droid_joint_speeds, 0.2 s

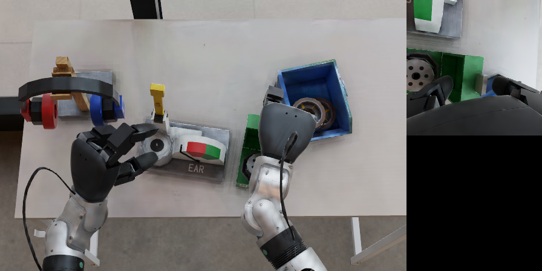R joints -31 -9 28 17 -65 50 -4, 398 -120 91, 44 16 -88, 90 -8 43, 48, tips -27 56 130, -28 114 127, -56 47 56. L joints -19 17 -4 25 46 -44 39, 331 72 184, 47 -85 -26, 37 -8 93, 54, tips 14 45 127, 13 109 132, 44 34 51. Camera 39 1 1029, 34 -1 -94, -3 -100 0

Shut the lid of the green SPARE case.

[0.51, 0.01, 0.21, -0.62, -0.27, 0.23, -0.13, 0.43, 0.000, 0.000, 0.000, 0.000, 0.000, 0.000, 0.000, 0.000, 0.000, 0.00, 0.00, 0.00, 0.00, 0.00, 0.00, 0.00, 0.38, 0.000, 0.000, 0.000, 0.000, 0.000, 0.000, 0.000, 0.000, 0.000]
